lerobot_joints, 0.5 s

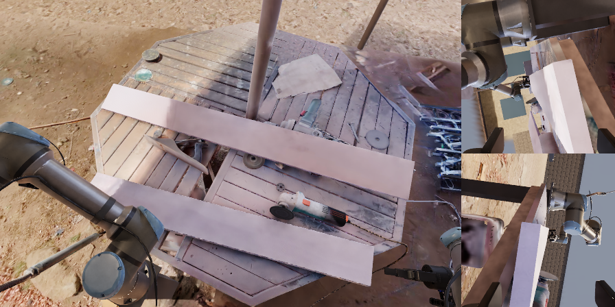R joints -122 -142 -81 -129 132 86, 393 -504 47, -29 95 -10, -18 5 98, 88. L joints -5 -146 -70 -137 82 -80, 202 708 55, 3 -99 -13, 19 13 -97, 87. Camera 92 -41 1010, 45 21 -87, 41 -91 0
{"right_j1.pos": -122.3, "right_j2.pos": -142.0, "right_j3.pos": -80.9, "right_j4.pos": -128.7, "right_j5.pos": 131.8, "right_j6.pos": 86.2, "right_grip.pos": 100, "left_j1.pos": -4.7, "left_j2.pos": -146.0, "left_j3.pos": -70.1, "left_j4.pos": -137.4, "left_j5.pos": 82.4, "left_j6.pos": -79.6, "left_grip.pos": 100}

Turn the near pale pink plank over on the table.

{"right_j1.pos": -125.2, "right_j2.pos": -147.7, "right_j3.pos": -79.5, "right_j4.pos": -131.5, "right_j5.pos": 136.5, "right_j6.pos": 90.8, "right_grip.pos": 100, "left_j1.pos": -0.6, "left_j2.pos": -153.2, "left_j3.pos": -68.0, "left_j4.pos": -139.7, "left_j5.pos": 78.1, "left_j6.pos": -90.2, "left_grip.pos": 100}
